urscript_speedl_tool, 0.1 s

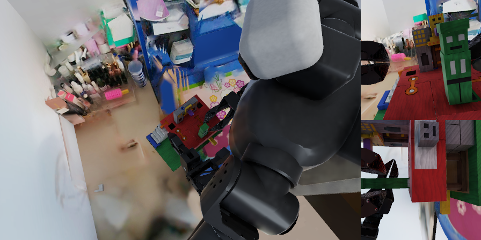R 108 852 284, -75 25 -61, 63 0 -78, 29. L -41 855 249, -54 33 77, 8 93 -35, 0. Camera 1000, 0 94 34, 100 0 0

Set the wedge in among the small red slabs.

speedl(in_tool([-0.007, 0.003, -0.047, 0.00, 0.00, 0.00]), a=5) # right
rq_move(174) # right
speedl(in_tool([0.000, 0.000, 0.000, 0.00, 0.00, 0.00]), a=5) # left
rq_move(255) # left
